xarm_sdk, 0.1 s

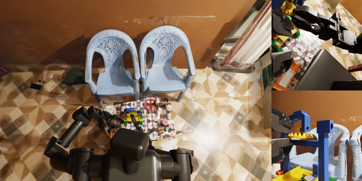R 361 22 209, 89 45 0, 0 0 -100, 13. L 294 132 227, -17 -69 -71, -67 60 -43, 36. Camera 35 -27 1405, 43 2 -90, 2 -100 -1
right.set_servo_cartesian([361.4, 22.3, 209.0, -90.2, 0.0, -63.2])
right.set_gripper_position(138)
left.set_servo_cartesian([293.6, 131.6, 227.4, -148.8, -34.3, -150.6])
left.set_gripper_position(373)

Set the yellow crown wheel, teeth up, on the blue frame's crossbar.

right.set_servo_cartesian([360.7, 22.0, 207.9, -90.7, 0.1, -63.6])
right.set_gripper_position(0)
left.set_servo_cartesian([293.7, 131.6, 227.4, -148.7, -34.3, -150.7])
left.set_gripper_position(375)
